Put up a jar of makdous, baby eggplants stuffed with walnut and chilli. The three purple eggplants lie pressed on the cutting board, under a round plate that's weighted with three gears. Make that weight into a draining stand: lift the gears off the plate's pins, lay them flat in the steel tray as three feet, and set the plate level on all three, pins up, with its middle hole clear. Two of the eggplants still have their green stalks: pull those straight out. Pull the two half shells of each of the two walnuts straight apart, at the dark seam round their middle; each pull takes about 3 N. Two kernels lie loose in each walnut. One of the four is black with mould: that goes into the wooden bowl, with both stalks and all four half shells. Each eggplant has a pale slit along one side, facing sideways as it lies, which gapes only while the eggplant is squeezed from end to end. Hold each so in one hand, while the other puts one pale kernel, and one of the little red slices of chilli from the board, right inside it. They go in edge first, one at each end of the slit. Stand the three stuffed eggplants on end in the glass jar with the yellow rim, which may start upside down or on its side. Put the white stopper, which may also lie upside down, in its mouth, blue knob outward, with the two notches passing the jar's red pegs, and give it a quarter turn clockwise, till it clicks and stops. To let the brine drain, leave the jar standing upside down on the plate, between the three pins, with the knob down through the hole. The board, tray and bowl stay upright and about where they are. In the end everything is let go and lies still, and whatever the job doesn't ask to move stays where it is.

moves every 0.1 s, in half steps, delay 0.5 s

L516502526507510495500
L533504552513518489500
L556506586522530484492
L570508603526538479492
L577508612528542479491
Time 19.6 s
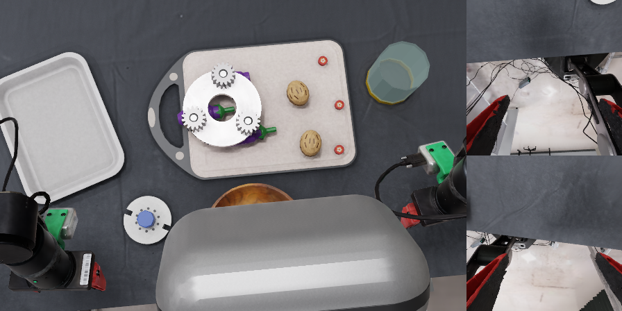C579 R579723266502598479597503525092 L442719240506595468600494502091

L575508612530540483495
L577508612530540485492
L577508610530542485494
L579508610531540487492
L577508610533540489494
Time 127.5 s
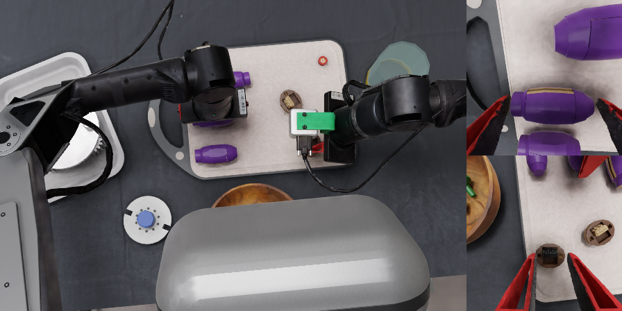C579 R534741301457590500500500600031 L493754313500600499599500510087

hold
R498512502500500500505 L500474498
R498524502500500500505 L500448500
R498526500 L501440510502532498500
R498524498 L500450518504564496500
R498520498 L502474520504586496500
R498520498 L502488522505598494500
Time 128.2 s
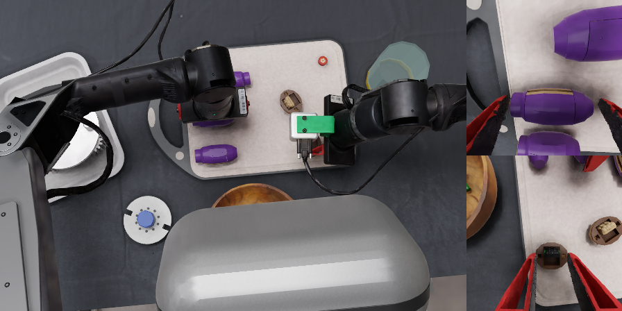C579 R535745301457590500500500600032 L493754313500600499599500511091

R498512498500500500478 L506494523505600494500
R498506498500500500478 L506492523507600495500
R500502500500500500487 L508492523506602497500
R500500500500500500494 L508492523508602497500
R500500500500500500494 L512492523509600495500
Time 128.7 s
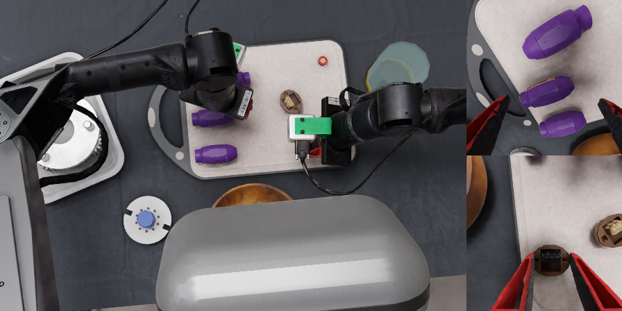C579 R535750301457590500500500600036 L495744315502600500591498459091

R500502500500500500494 L512492521509600495500
R500500500500500500504 L510492523510602497500
L512492523512602497500
L512492523515602495500
L512492523515602495500
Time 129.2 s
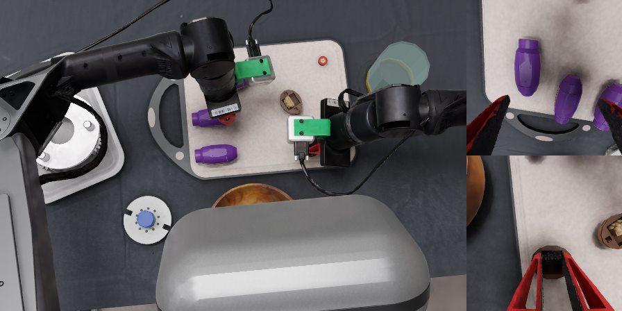C579 R535751301457590500500500600020 L496743321507600501517500401091

L508494521512594497500
L508494521512584497500
L509506513508554497500
L505520509506526499500
L504524502502510500500
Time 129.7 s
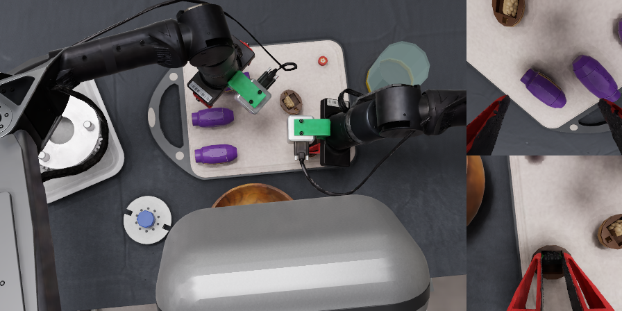C579 R535751301457590500500500600020 L499741326512599503428510432091

L504526496
L504514498
L502506498
hold
hold
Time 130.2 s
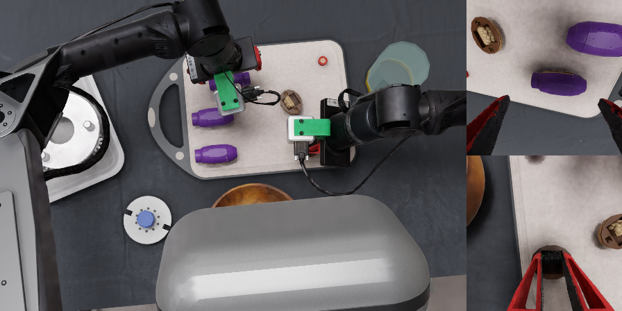C579 R535751301457590500500500600020 L500743330515599503403515479091

R500490500 L500520502499500506500
R500482500 L497536506499500514500
R498464500 L504542500497500512500
R494446497 L508538497497502508500
R469444469499490508500 L504534496
R446448440498480516500 L500532496
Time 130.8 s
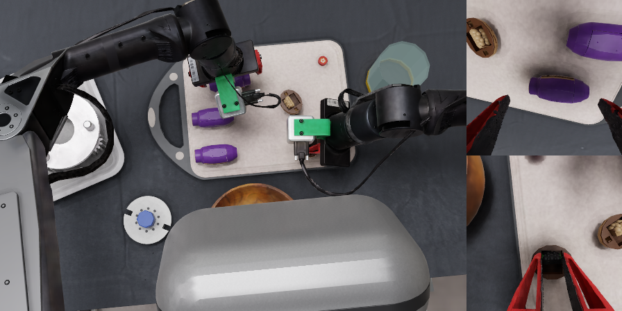C579 R535751301457590500500500600020 L500745330514599503403514479091

R428458416496476522500 L500520496498500500460
R417462403494474523500 L500508498498500500460
R414478397493474525500 L502500500500500500460
R410490393495472528500 L496508498500500500460
R416506393493474525500 L496504498500500500460
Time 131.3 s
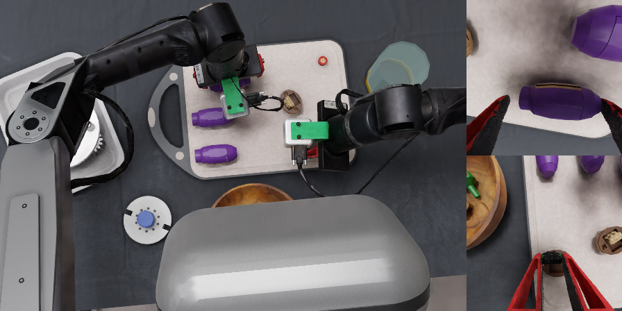C579 R531743296455589498496501600020 L500754331507600502402507479091

R420512396494476523500 L496504498500498500460
R438530421494482518500 L496506500
R450542441495488512500 L496506500
R471548469496496504500 L496504498
R480544480 L496504498
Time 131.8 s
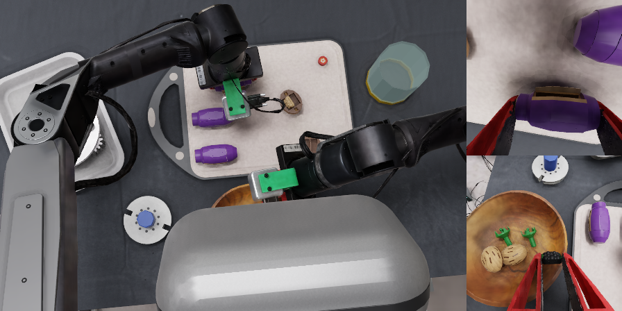C579 R512737275440578484475500597020 L501755331507600501402507480068

R489526491498500502514 L498504498
R495508493500500500514 L498504498
R498500498500500500510 L498504498
L498504498
L498504498
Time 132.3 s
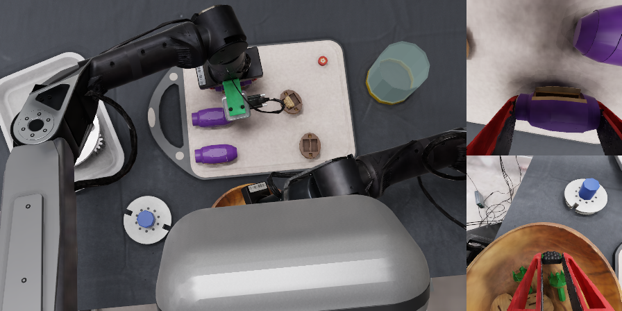C579 R501744261434571475464499593020 L501755331507600502402507480068

L498504498
L498504498
L498504498
hold
L498504498
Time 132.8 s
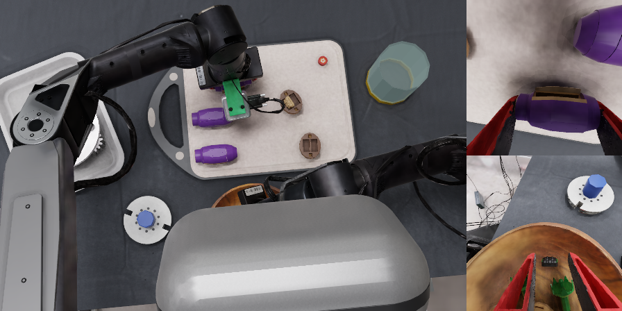C579 R499747260434571475464500593033 L501755331507600502402507479068

hold
L498502498
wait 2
L498502498
R508476503 L498476498
R516454506 L498448498
R525446529504498498500 L503428492488482475490
R535454552507498495500 L513414495485466450490
R543476591511494489500 L498418496480452438490
R549492617514490485500 L491428489475444431490
R552502640514494481500 L494436483473444429490
R552500640514494481500 L494446477471448429490
R551500636514494481500 L497458470469452427490
R551500634512492481500 L499466468469454425490
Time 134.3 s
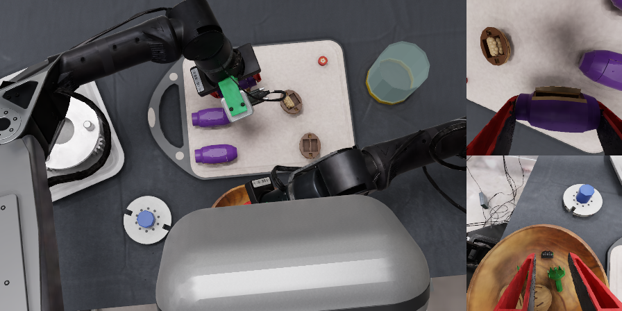C579 R504738263436572472461501592033 L504746326531595493412526460068

R549498632512492481500 L501478468469462433490
R547496629512492483500 L503486470470466439490
R536496606509492487500 L506484480479476452490
R527496589507494487500 L510484485483484466490
R515508552503494492500 L510480497492492481490
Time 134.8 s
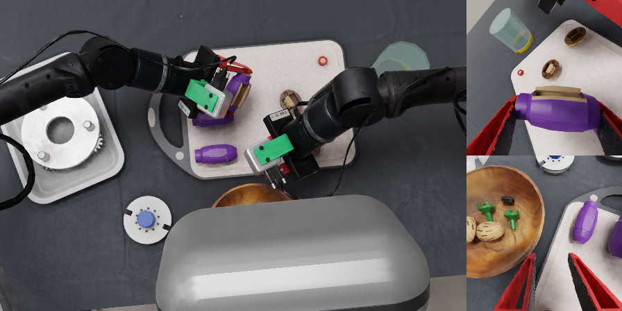C579 R516740292450583474451499587033 L504735319584554501469550419068

R502520524 L507480507499498494490
R498524504 L507476509
R498524496 L507474509
R498516496 L509474511
R500508500 L509474511504502498490
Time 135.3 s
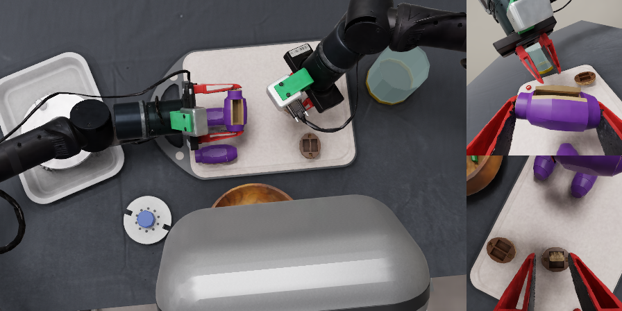C579 R526741318464590477445499584033 L504735312597516516509537407068

L507480509
L506488503
L504494500
L504496500
L504498500
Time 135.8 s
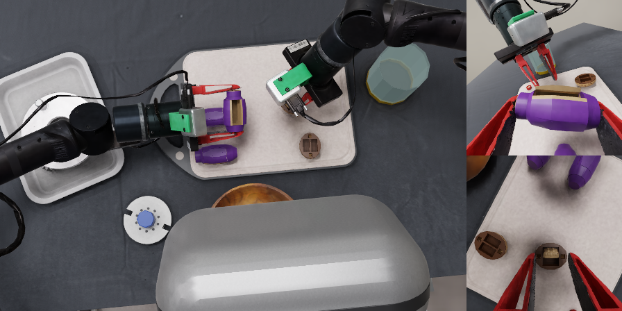C579 R527744320465591477445500583033 L504734313597515517510536407068

hold
hold
hold
hold
R500512498
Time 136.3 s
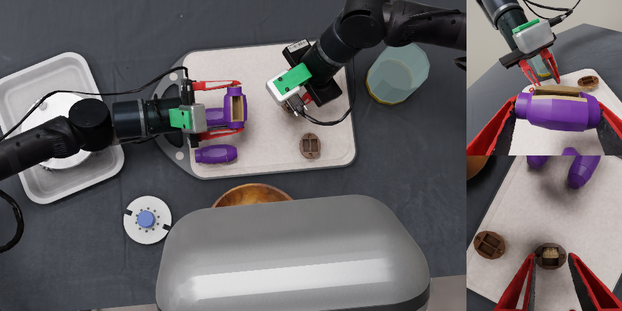C579 R527744320465591477445500583033 L504732313598514516510537408068

R500524498500502500500
R500528496
R500524496
R500520498
R500520498
R500512498500500500480
R498506496500500500480
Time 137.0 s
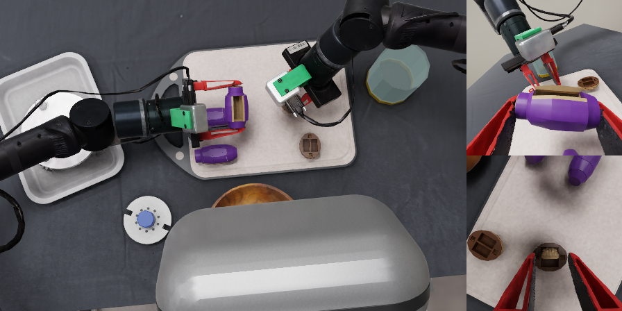C579 R527746320464591477445499583033 L505732313598514516510537408068

R498500500500500500489
R498500500500500500494
R498500498500500500494
R500500498500500500494
R500500500500500500504
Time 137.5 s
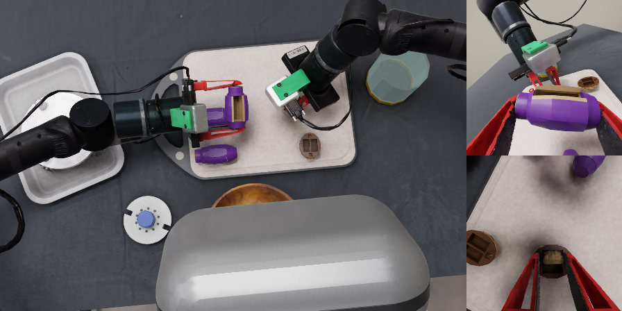C579 R527751320464591477445500584022 L505732313598514516510537408068

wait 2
R500490498
R500478498
R498456500502502500500
R496438502504504500500
R481412492516518504500
R464394478525532507500
R447386463533538513500
R442388460536542518500
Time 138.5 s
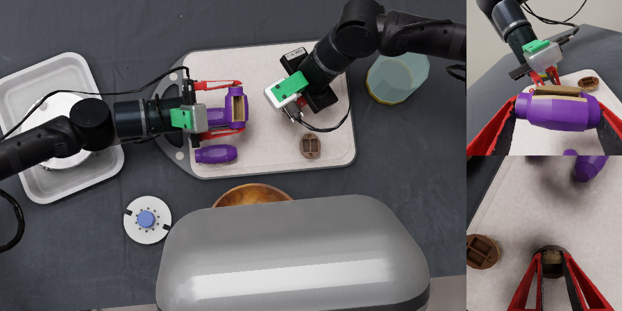C579 R525750319464590477445500584020 L505732313598514516510537408068

R438412454538538518500
R438434454536536518500
R447478465521518512500
R464516478508502505500
R488530499
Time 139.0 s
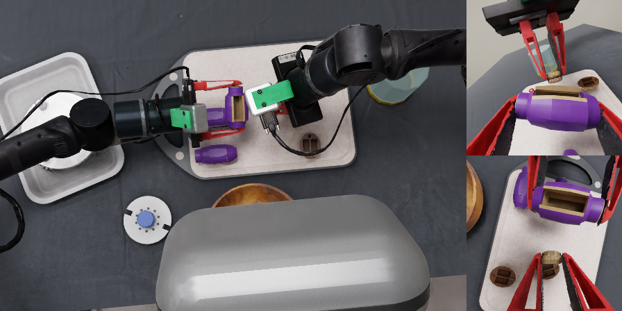C579 R516729312456590503471483594020 L505732313598514516510537408068

R497526506
R501514506
R502506504
hold
hold
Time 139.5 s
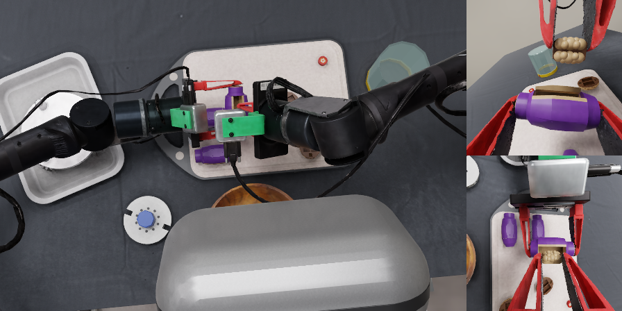C579 R505720306450581531494462592020 L505732313598514516510537408068

R502508504
R501516506
R499518506
R499518506
R499516506
R500516504
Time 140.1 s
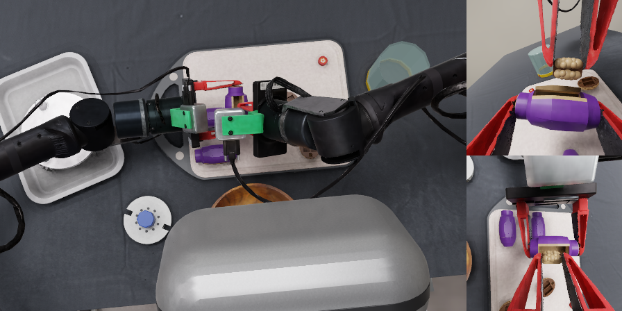C579 R505722307451581531495462592020 L505732313598514516510537408068

R500510502
R500504502
R500500502500500500514
R500500502500500500508
hold
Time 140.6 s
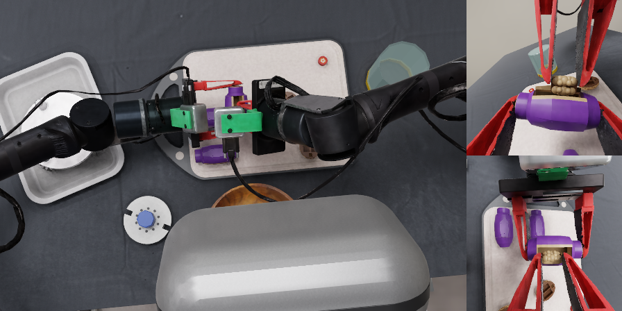C579 R505726309451581531495462592020 L505732313598514516510537408068

hold
hold
hold
hold
R514482501498500500500
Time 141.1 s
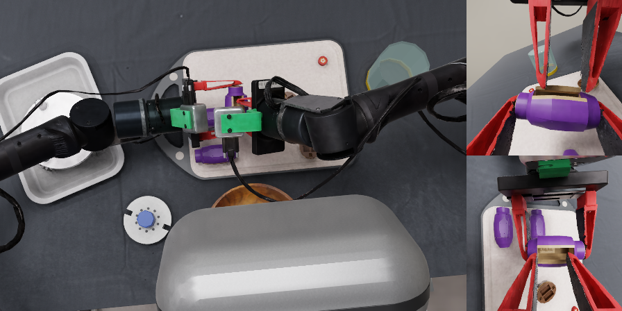C579 R505727309451581531495462592029 L505732313598514516510537408068

R526464503494502499500
R562476542486506501500
R592498584478510500500
R619530612476518496500
R621542613477520494500
R613556600474518495500 L500500500486500499490
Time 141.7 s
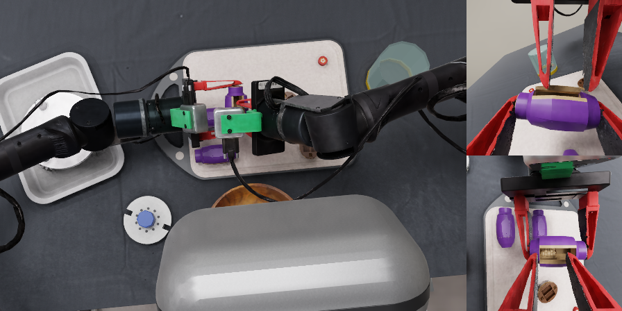C579 R505727308451582530495463593028 L505732313598514516510537408068

R607564593472518495500 L500500500470500499490
R593568576476516496500 L500498502464500498490
R576570560480514496500 L500494502464502498490
R545562533486508497500 L500496502470502499490
R523552514492506499500 L500496502476502500490
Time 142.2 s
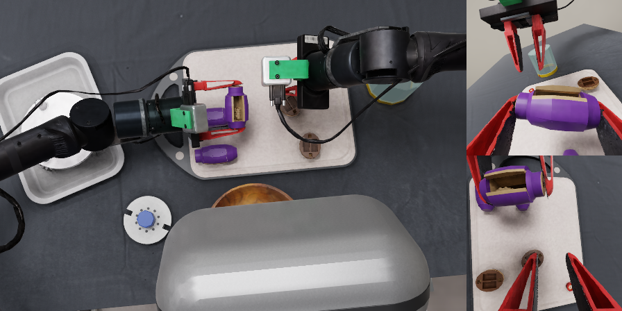C579 R524730325453587514498483599028 L505732313598514516510534407068

R498536496 L500498502486500499490
R495530491
R499518494
R498508496
hold
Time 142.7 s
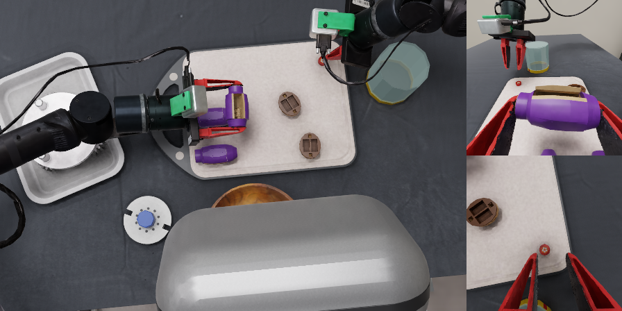C579 R543744342457590505507497600028 L505732313598517511511503401068

hold
hold
hold
R500514496500500500506
R501528494500500498506
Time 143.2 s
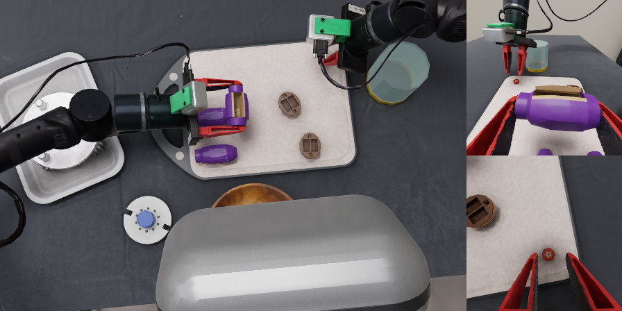C579 R543749341456590504507499600028 L505732313598517511511499401068

R501532492
R499528492
R498524496
R500524496
R500516498498500500476
R500508498498500500476
R500502500500500500487
R500502498500500500495
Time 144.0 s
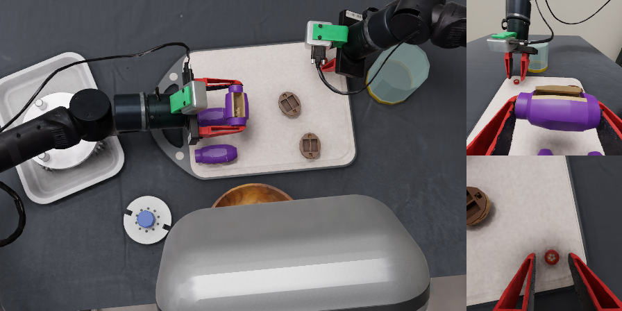C579 R543754341457590504507499600033 L505732313598517511511499401068

R500502498500500500495
R500502498500500500495
R496476496496508504504
R493450493491514505500
R477440486474546516500
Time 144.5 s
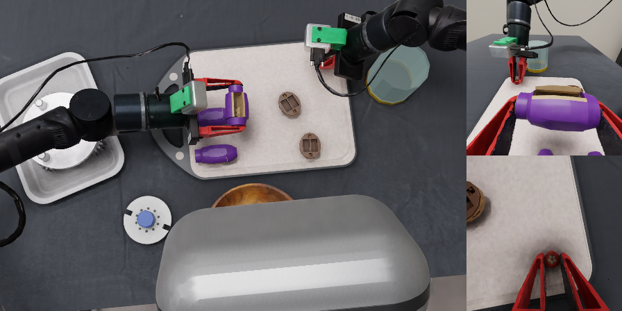C579 R543756340456590503507500600015 L505732313598517511511499401068

R467440485457576526500
R462448476447582529500
R465452472443580528500
R465450472439576528500
R463452470433574527500
R463454470427570527500
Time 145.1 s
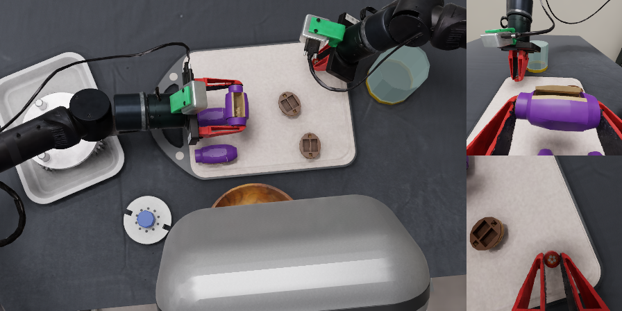C579 R537749337450586502531516594015 L505732313598517511511499401068

R461454468427566527500
R461456468421562526500
R461456466419558526500
R461458466413554525500
R459458464413550525500
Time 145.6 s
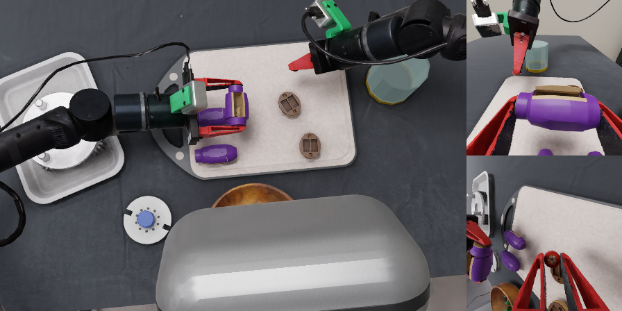C579 R526736330429571500568568528015 L505732313598517511511499401068

R459460466409546525500
R459458464407540525500
R461462466411534521500
R461462466418528520500
R470492475448514513500
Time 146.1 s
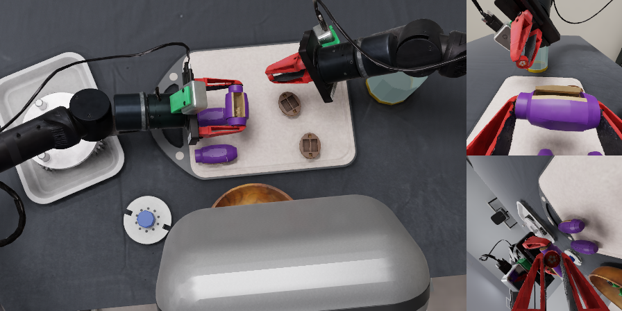C579 R515726323415553498546572447015 L505732313598517511511499401068

R480520484477504508500
R489530493492500503500
R494526495
R496514498
R498504498
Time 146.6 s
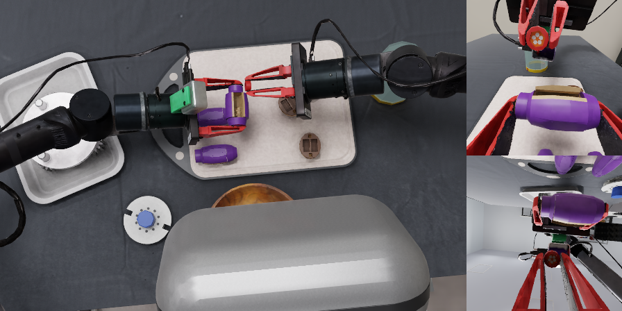C579 R505715316405531497506507400015 L505732313598517511511499401068

hold
hold
hold
R500510500
R502520500
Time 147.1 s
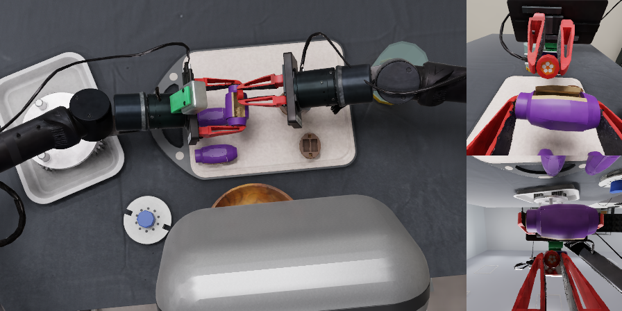C579 R503720314404528496505501400015 L505732313598517511511499401068

R500526498
R498524496
R496514496
R498506496
R498500498498500500514
R500500498498500500508
hold
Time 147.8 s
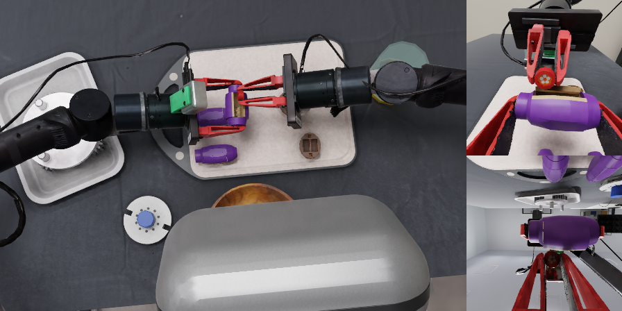C579 R503723315404528496505502400015 L505732313598517511511499401068

hold
hold
hold
hold
R516486500510498497500 L493506505482496514490
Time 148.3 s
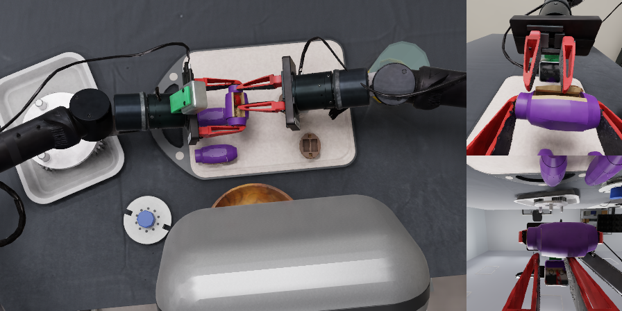C579 R503724315404528496505501400024 L505732313598517511511499401068

R532468499519494496500 L487512511465492529490
R543484494555482491505 L482506516464488535490
R546506501590474485505 L478508522462486536490
R543518494596466481508 L476510522460480540490
R541518490596460481505 L476512522455476546490
R541518492594456481508 L478510522452466554490
R541518490592454481506 L479512526448456559490
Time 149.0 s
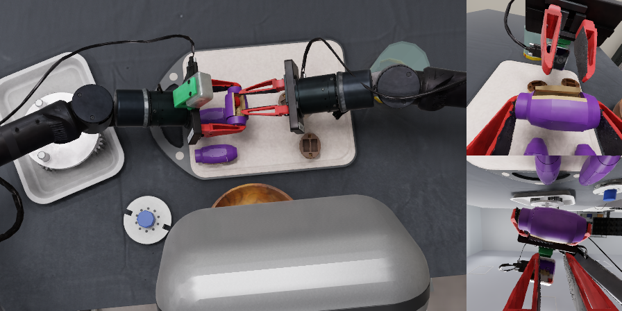C579 R504723312404529494508504400024 L505734313596528509513484402068

R541516490590450483508 L481512526453446564490
R541516490588446481505 L483514528457440566490
R541518492584444480508 L485514529467436567490
R539516490582440480506 L487514529473434568490
R539518490578436480508 L496514522484446555490
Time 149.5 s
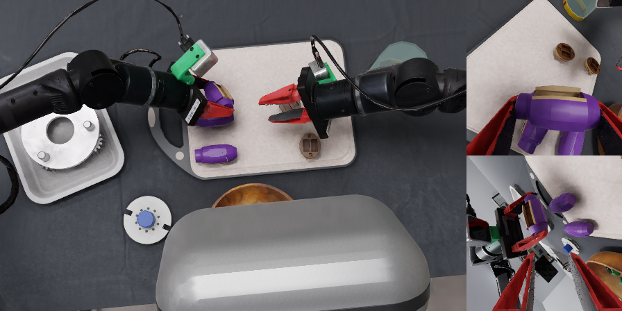C579 R514728309413549496545576453035 L495740318569572507555454431068

R537518488576432480505 L502516518494456544490
R537518490572430481507 L501528510497472526490
R537516488570426481505 L504540504499486514490
R535516489562430480507 L502548496497494506490
R531514491556434481505 L500548496
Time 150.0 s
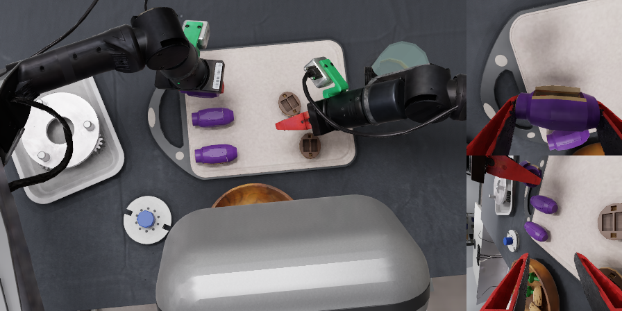C579 R524735305425566497558568545047 L487745324513599500599487493068

R519520496535458489500 L502528498500500500524
R510526497515482495500 L502514498500500500524
R506528499504494498500 L504504502502500500520
R504526498 L502502502
R502514500
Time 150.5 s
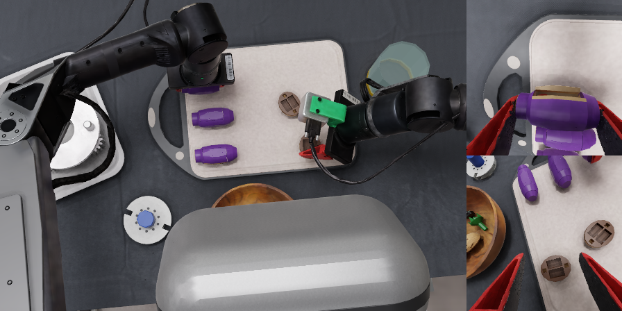C579 R533740301439579498514512598057 L486752326495600498599506512068

R500504502
hold
hold
hold
hold
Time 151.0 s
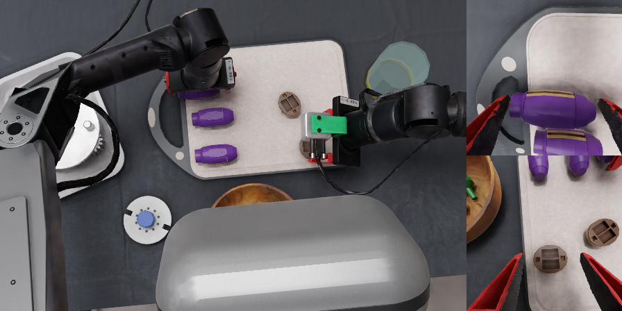C579 R535745300443582500500501600058 L486755326494600498599506512091

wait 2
R498518500502496500500
R496538498502490500500
R497546494498492500500
R497542492
R497524492498500500468
R499512492498500500468
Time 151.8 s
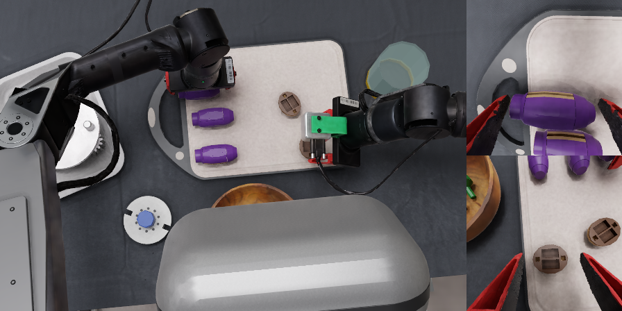C579 R535746301443582500499500600058 L486755326494600498599506512091

R500504496500500500480
R500502496498500500481
R500502496498500500481
R500502496500500500481
R500502496
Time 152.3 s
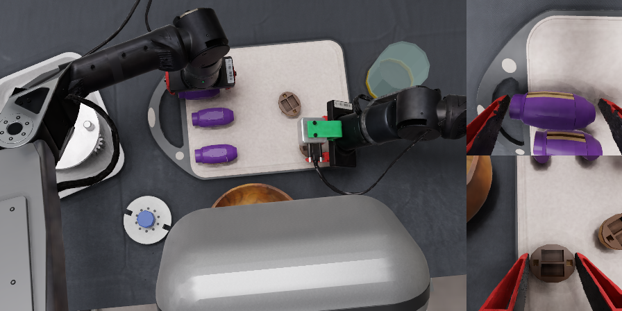C579 R535754301443582498495499600046 L486755326494600498599506512091

R500502496
hold
R500502496
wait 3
R498480496
R496456496
R483434472500482504490
R468422457499466508490
R454428435499454512490
R445436422499448514490
R438460413496446518490
R438480413498448520490
R450512435497464514490
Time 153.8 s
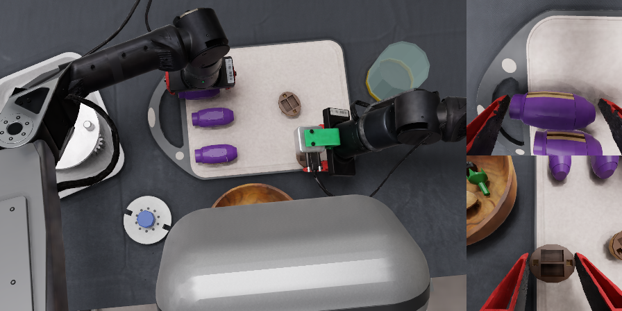C579 R532747294442581491487502599046 L486755326494600498599506512091

R461536450495478508490
R477544474498490502490
R483538486
R492520497502500500514
R496506504502500500514
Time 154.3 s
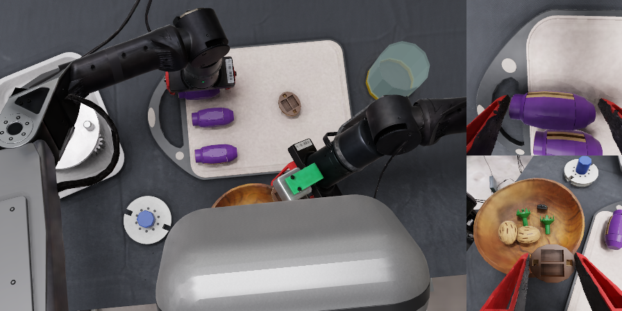C579 R521738274441573464447499585046 L486755326494600498599506512091

R499498506502500500511
R499496508
R499496508
R499496508
R499496508
